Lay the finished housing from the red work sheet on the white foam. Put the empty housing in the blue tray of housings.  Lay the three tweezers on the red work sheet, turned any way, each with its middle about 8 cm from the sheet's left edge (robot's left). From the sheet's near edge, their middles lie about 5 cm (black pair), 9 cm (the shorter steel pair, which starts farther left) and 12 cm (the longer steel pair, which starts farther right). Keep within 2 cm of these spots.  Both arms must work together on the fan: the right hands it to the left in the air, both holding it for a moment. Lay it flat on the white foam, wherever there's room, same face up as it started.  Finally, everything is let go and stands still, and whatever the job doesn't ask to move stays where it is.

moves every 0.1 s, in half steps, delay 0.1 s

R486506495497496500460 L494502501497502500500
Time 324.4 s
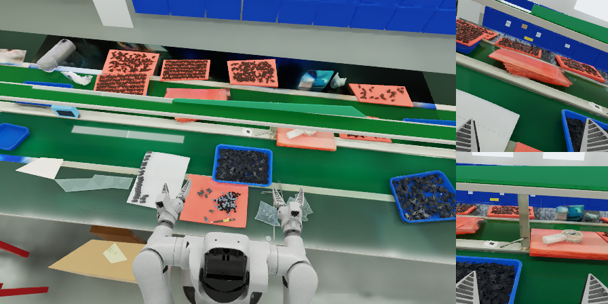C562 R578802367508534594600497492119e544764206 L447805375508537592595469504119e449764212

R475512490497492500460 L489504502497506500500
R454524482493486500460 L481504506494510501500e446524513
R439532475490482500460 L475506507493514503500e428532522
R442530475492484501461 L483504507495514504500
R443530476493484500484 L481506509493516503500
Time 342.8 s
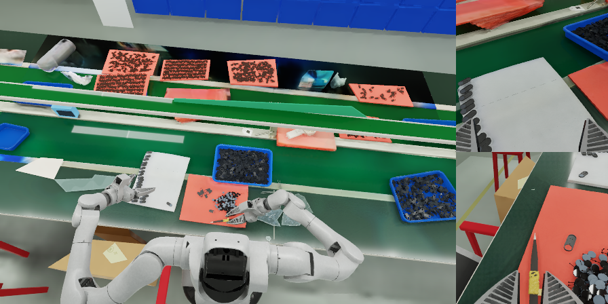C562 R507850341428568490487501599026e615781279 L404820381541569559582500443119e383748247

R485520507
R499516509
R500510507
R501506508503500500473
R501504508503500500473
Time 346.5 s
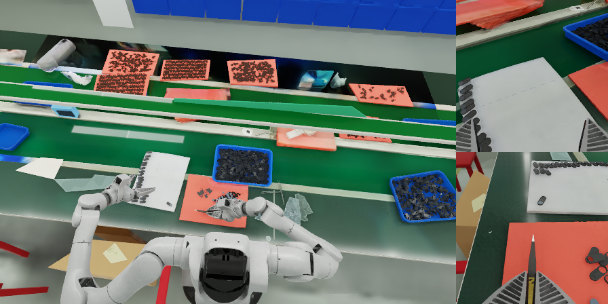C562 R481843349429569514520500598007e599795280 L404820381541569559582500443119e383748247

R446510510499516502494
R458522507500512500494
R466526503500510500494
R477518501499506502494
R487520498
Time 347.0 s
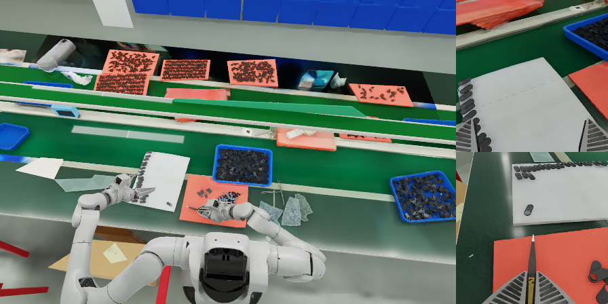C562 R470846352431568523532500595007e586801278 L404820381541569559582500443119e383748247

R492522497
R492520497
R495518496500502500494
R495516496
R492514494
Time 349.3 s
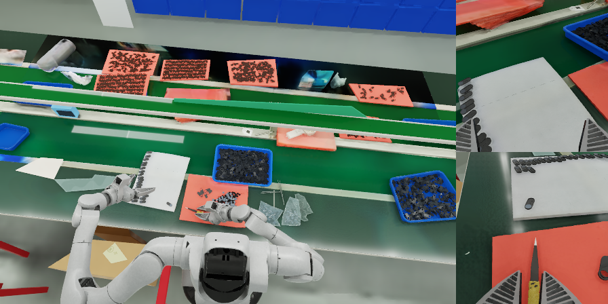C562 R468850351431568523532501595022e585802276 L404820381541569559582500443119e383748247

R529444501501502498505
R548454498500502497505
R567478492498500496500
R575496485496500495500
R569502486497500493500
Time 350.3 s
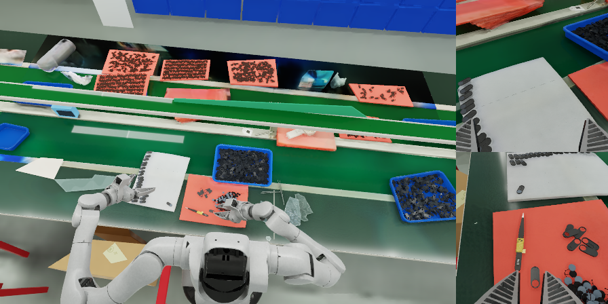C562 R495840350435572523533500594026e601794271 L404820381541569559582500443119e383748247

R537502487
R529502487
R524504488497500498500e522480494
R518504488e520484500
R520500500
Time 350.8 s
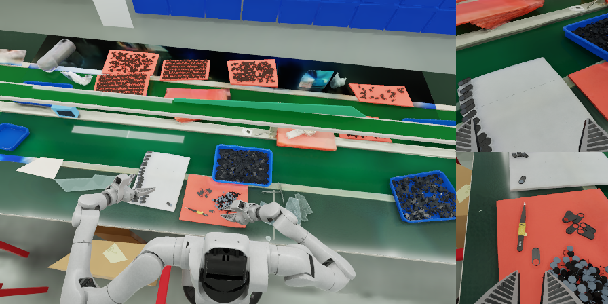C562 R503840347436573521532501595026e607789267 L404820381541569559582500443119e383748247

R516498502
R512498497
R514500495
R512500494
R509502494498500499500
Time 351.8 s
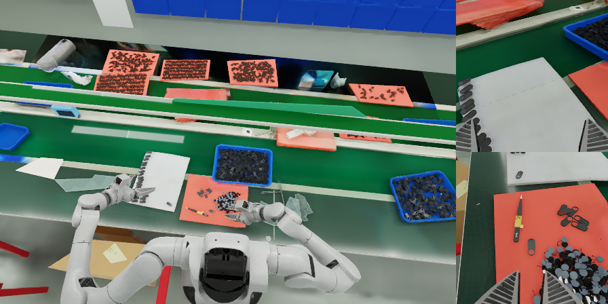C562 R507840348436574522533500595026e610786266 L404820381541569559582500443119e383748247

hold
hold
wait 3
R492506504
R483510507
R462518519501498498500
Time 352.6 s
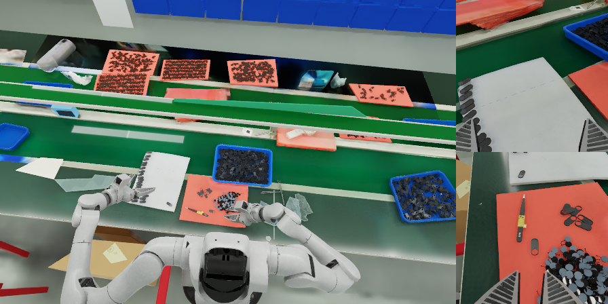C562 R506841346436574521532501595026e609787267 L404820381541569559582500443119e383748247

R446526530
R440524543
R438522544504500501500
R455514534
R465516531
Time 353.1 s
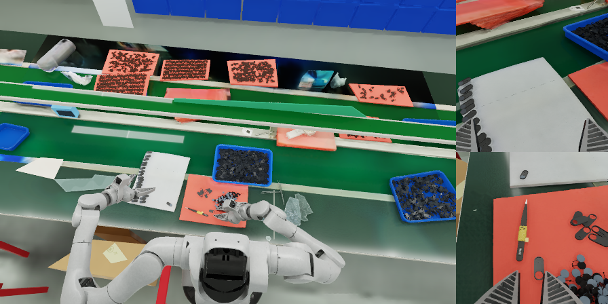C562 R492848350436575519531502595026e600794275 L404820381541569559582500443119e383748247

R465526524
R474524518
R487518515
R495514511
R495510506
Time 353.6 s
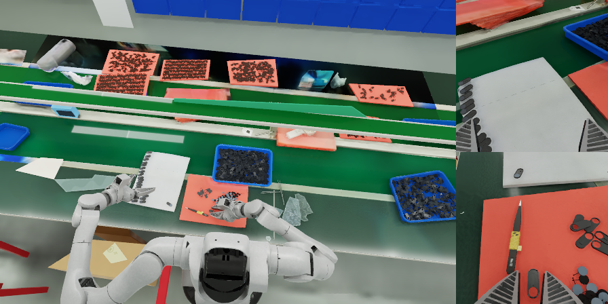C562 R487853353436575520531501595026e596797278 L404820381541569559582500443119e383748247

R498506506503498500474
R499504504503498500474e505496506
R503506502501500498489
R503506502501500498492
R503506502501500498492
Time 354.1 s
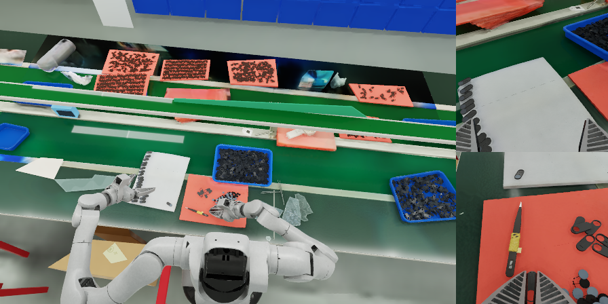C562 R486853354436574520530500595008e596796279 L404820381541569559582500443119e383748247

R503504502500500500492
R503490502
R503476502
R503448502
R496424502
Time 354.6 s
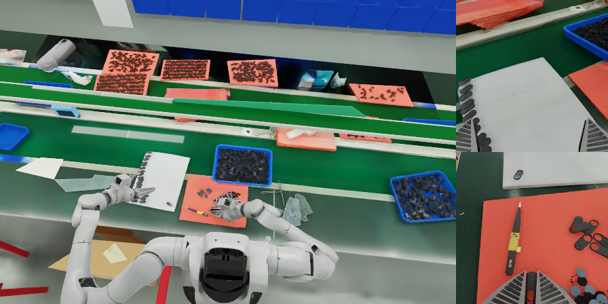C562 R487851354436574520531501595008e596796280 L404820381541569559582500443119e383748247

R495432504
R495448504
R496472502
R494486501
R496492499
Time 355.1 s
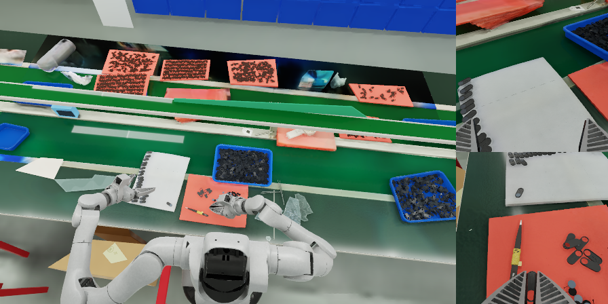C562 R487840354436574520531500595008e595797285 L404820381541569559582500443119e383748247

R497494500
R497494500
R497494500
R497496500
R497496500
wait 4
R509500511500504500492
R521500522500508500492
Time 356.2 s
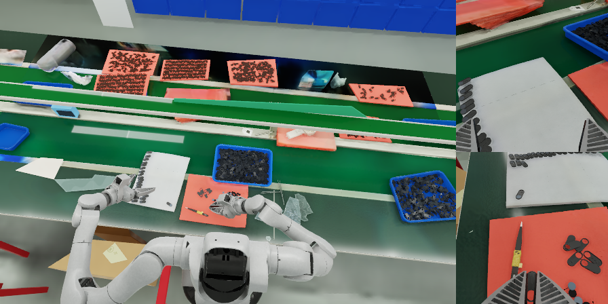C562 R487839355436574520531500595008e595797285 L404820381541569559582500443119e383748247

R537504537498512499492
R549508545498516499492
R549508545498516499492
R547510541497514498492
R550508546498516499492
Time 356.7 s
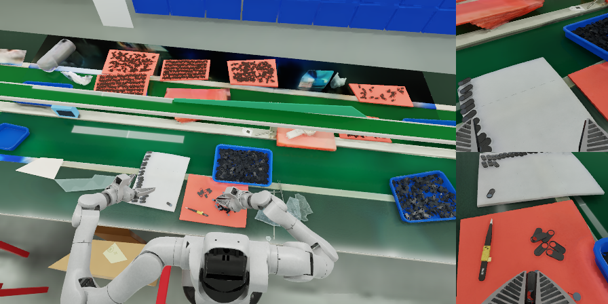C562 R497838366439574528541499591008e596796284 L404820381541569559582500443119e383748247

R555508550497518500492
R534510527497510500492e510494500
R533508529497510500492e511494505
R548506550500516497492
R559504562501518498492
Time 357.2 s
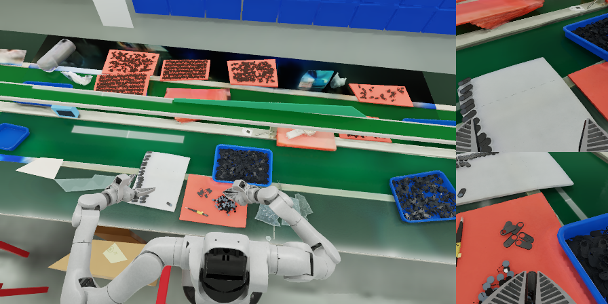C562 R507838376442574534551501586008e597796284 L404820381541569559582500443119e383748247

R537506537498512499492
R535506533498512499492
R546506543498514499492
R558504557500518500492e506494512
R537504537500512500492
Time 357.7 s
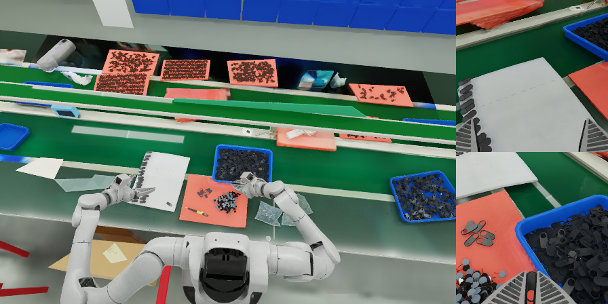C562 R517838387446574540561501579008e596796286 L404820381541569559582500443119e383748247

R541504539500512497492
R548504550500516497492
R558502559501520498492
R539504538500512500492e506494512
R542506538498512499492e508492516
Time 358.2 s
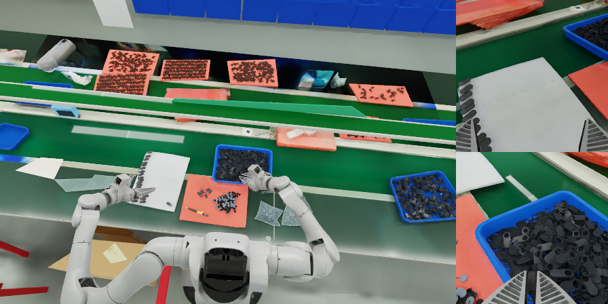C562 R527838397451574546569501572008e596795289 L404820381541569559582500443119e383748247

R552502550500516497492
R560502561500518497492
R539504538500512500492
R539510535501512498492
R539518535501512498492e506494509
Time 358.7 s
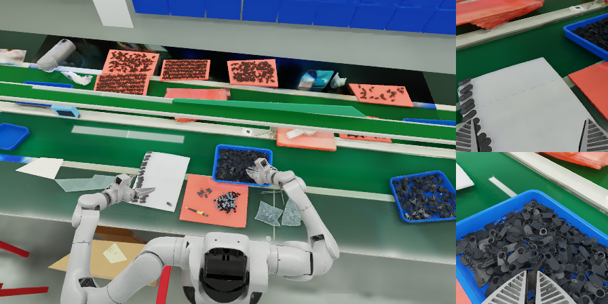C562 R537838408456574551577501564008e596794293 L404820381541569559582500443119e383748247

R539522535500512497492e509492511
R528516526500508497492
R517520515
R510526507
R509528504
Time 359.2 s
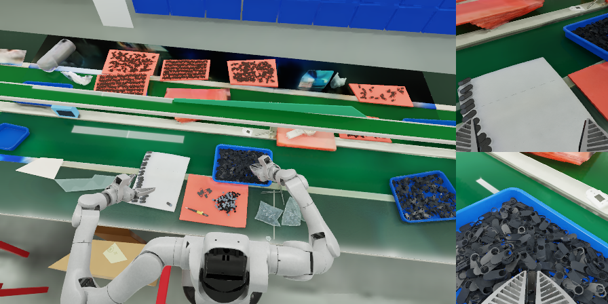C562 R542841414460574554581501559008e597793295 L404820381541569559582500443119e383748247

R509528501
R507526497
R508524496498502499492
R506520495e514492495
R505520496e517490497
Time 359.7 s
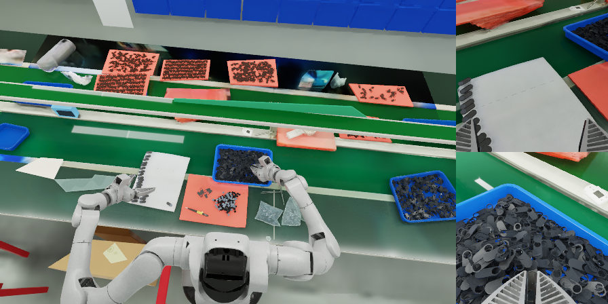C562 R543845415460574554581501559008e597793294 L404820381541569559582500443119e383748247

R510518500
R509516501
R504514498
R504512498500502497516
R507512497500502497516
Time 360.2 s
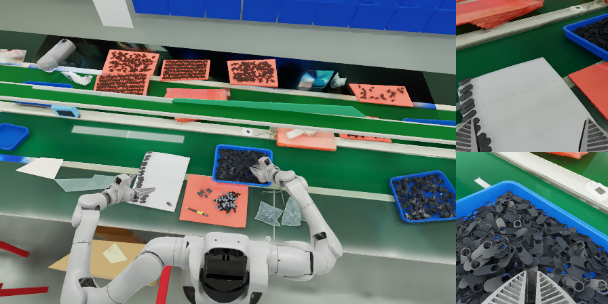C562 R543847415460574554581501559009e599792293 L404820381541569559582500443119e383748247

R504512495498500499514e506496499
R504512495
R507508497
R504502501
hold
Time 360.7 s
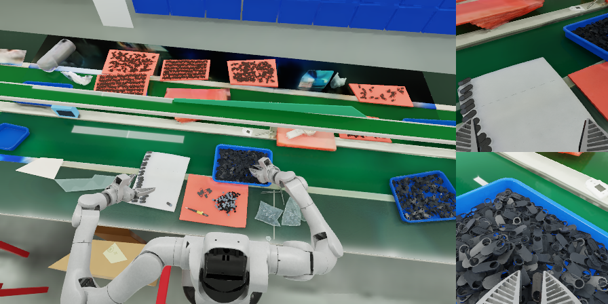C562 R543848414460574554581501558022e600792293 L404820381541569559582500443119e383748247

hold
hold
hold
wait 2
R498490499
R498480499
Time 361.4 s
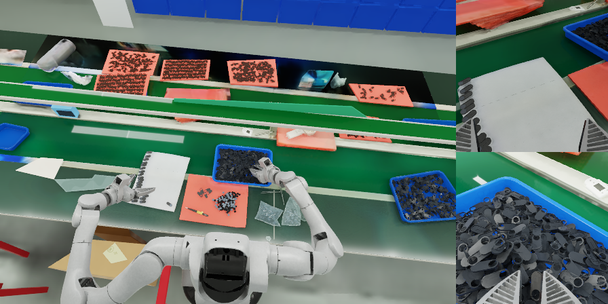C562 R543848414461574554581500558022e600792293 L404820381541569559582500443119e383748247

R503456502
R508438506500504500500
R522444518504512501540
R531458525506518505540e498502499
R543484529508526506540e493510483
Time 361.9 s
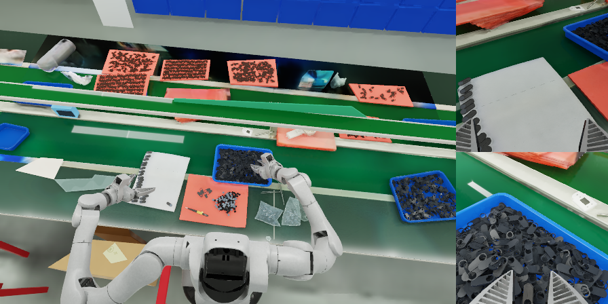C562 R546837417463573558584500554048e599792296 L404820381541569559582500443119e383748247

R559498538509532504540
R535506520505520504540
R532508521505520506535
R553504536509528504521
R541508525506522505509e486512482
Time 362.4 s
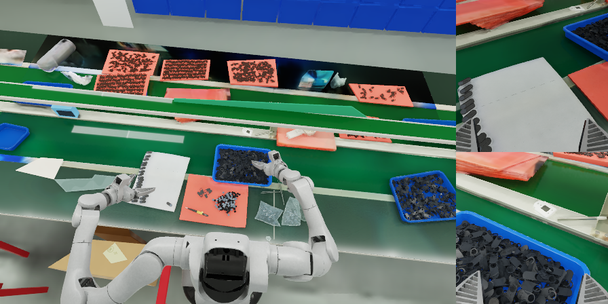C562 R558835425474567570594500535114e595795292 L404820381541569559582500443119e383748247

R538508525506522505500e486510485
R556506535510530503500
R540506524508522503500
R540506524508522503500
R557504537510530500500
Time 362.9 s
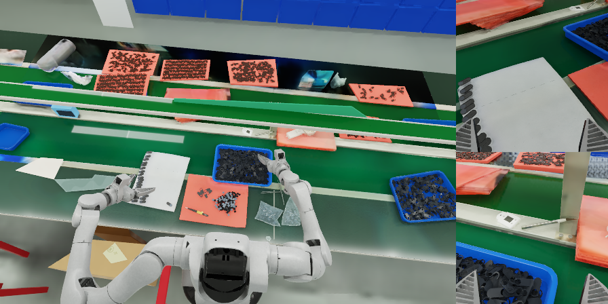C562 R568836432488561578599500515118e588799289 L404820381541569559582500443119e383748247

R540504527507522500500
R537504527508522503500
R553504536510528500500
R536504526507522500500
R534502527509522501500
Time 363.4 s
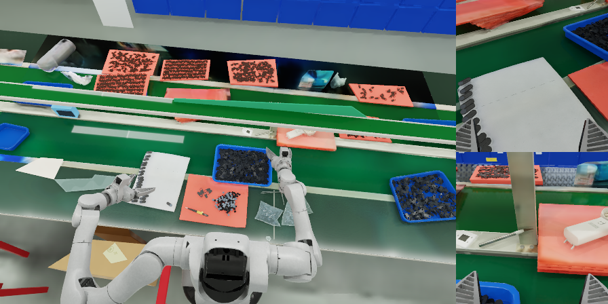C562 R580837440506555583600500493118e580802290 L404820381541569559582500443119e383748247

R552500538511528498500
R536500529508520499500
R532498531508520499500
R545500533508524499500
R537500531510522500500
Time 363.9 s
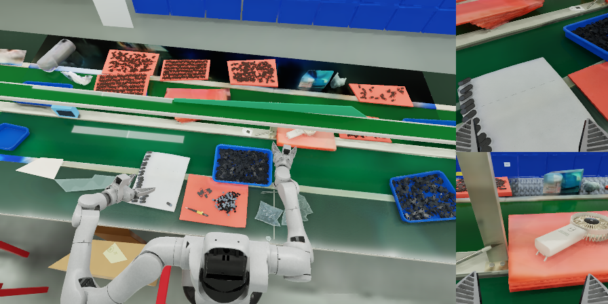C562 R591838447524549584596500473118e572803293 L404820381541569559582500443119e383748247

R530496527508518499500
R524498522506516499500
R522496518504514498500
R515498516504510498500
R515498513504508498500
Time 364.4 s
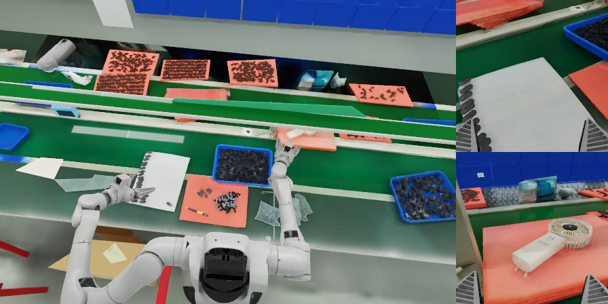C562 R598838453536544582591500460118e566802299 L404820381541569559582500443119e383748247

R513498509503506500500
R509498509503506500500
R510498507503506500500
R509498509501506498500
R509498509
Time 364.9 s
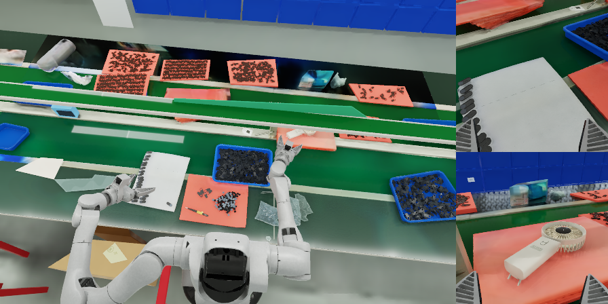C562 R601838455541542581589501454118e563801301 L404820381541569559582500443119e383748247

R505496506501504498500
R503496502
hold
hold
hold
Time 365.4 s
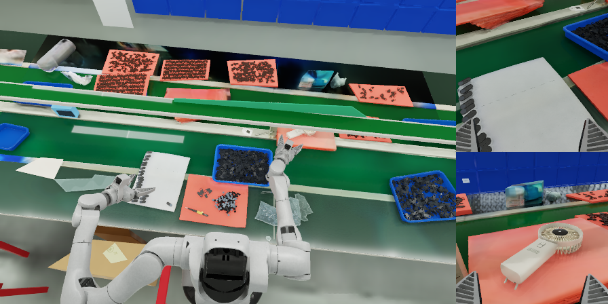C562 R602838456543541580588500452118e562800303 L404820381541569559582500443119e383748247

hold
hold
R505502511
R510506520
R517508542
R525512555
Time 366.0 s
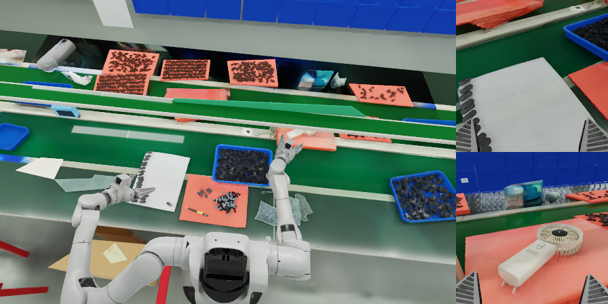C562 R604839458544541580588500452118e562799306 L404820381541569559582500443119e383748247

R528510560
R528508560
R523508554
R520506547
R515508538
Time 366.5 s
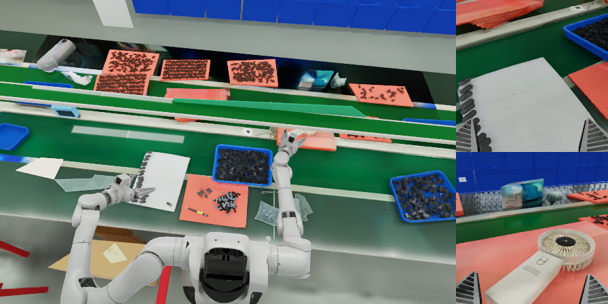C562 R610843471544541580588500452118e563792319 L404820381541569559582500443119e383748247

R512506531
R506504522
R504502515
R500500507502498501460
R498498503502498501460
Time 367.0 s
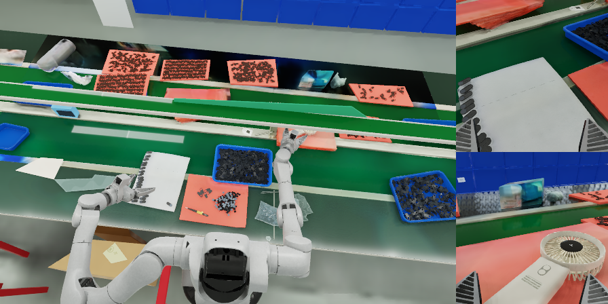C562 R613845476544541580588500452110e562787326 L404820381541569559582500443119e383748247

R499500502500500500460
R501504498500500500460
R498504499500500500460
R498510496499498502460
R497516493497498500460
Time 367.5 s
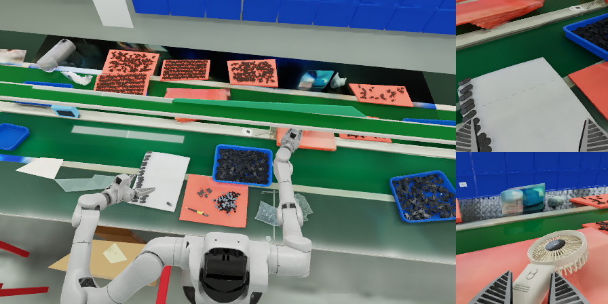C562 R613842478543539581588501452039e562787327 L404820381541569559582500443119e383748247

R499520492494500501465
R498524489494500501469
R498524489494500501470
R498524489494500501470
R499514487
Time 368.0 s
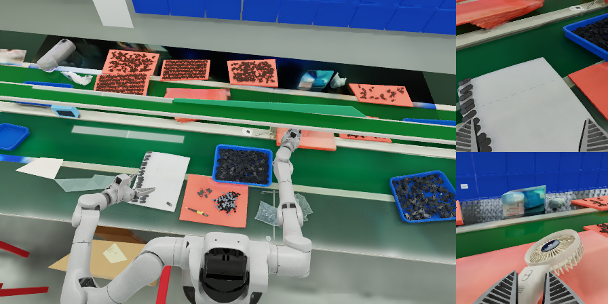C562 R613841478543539582588501453030e562787326 L404820381541569559582500443119e383748247

R498502486
R499498484494500501473
R499498484496500502485
R501502488
R506504492
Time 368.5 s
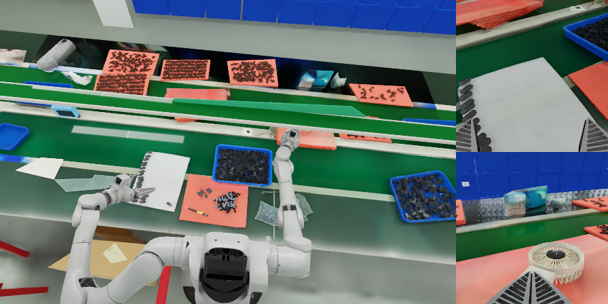C562 R611838477543540581589500454000e563789324 L404820381541569559582500443119e383748247

R507508493
R506508495
R506508495
R506508495
R505506494
R504504495
hold
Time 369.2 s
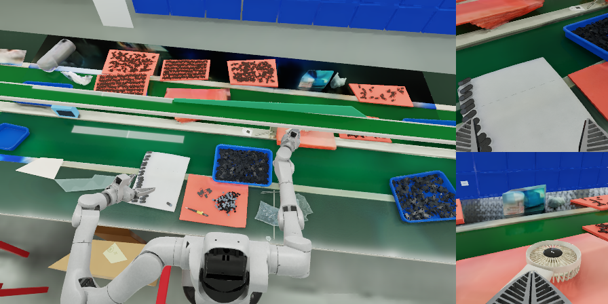C562 R612839476543540581588500453000e563789324 L404820381541569559582500443119e383748247

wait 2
R498498499
R498494499
R498490496
R497486493
R490490490500500497540
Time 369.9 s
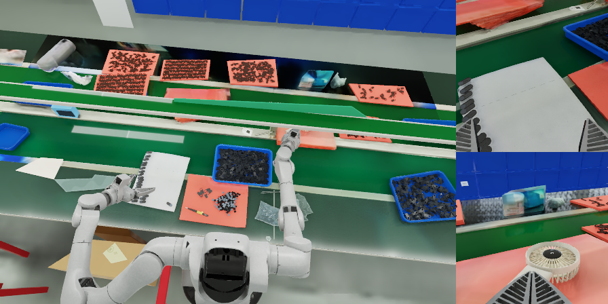C562 R612837475543540581588501453000e564790323 L404820381541569559582500443119e383748247

R484492488498498496540
R478498489497498493540
R477500491499498492540
R477502494499496494540
R481498496501496496540
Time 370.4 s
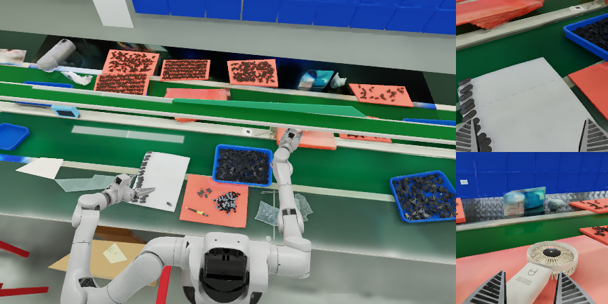C562 R609836473544540580588497453066e563792320 L404820381541569559582500443119e383748247

R484500495501498496527
R484500495499498494514
R482496497
R482496497
R487500498
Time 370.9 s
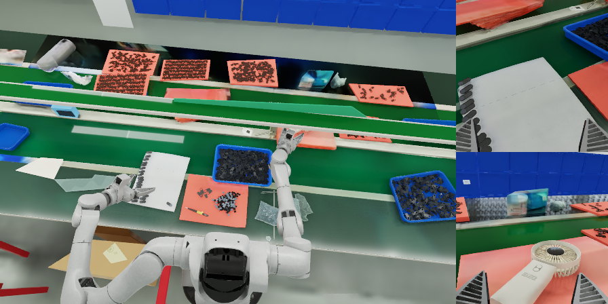C562 R607836471544539581589495454100e563793318 L404820381541569559582500443119e383748247

R490500500
R492500501
R492500501
R492500501
R494500501
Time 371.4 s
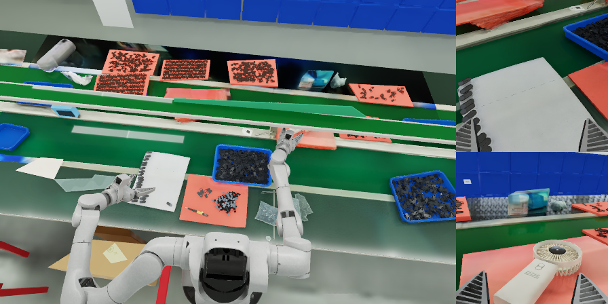C562 R606836471544539581589494454100e562793318 L404820381541569559582500443119e383748247

hold
hold
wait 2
R502506504501498498510
R503510507501498498510
R504520518501496498506
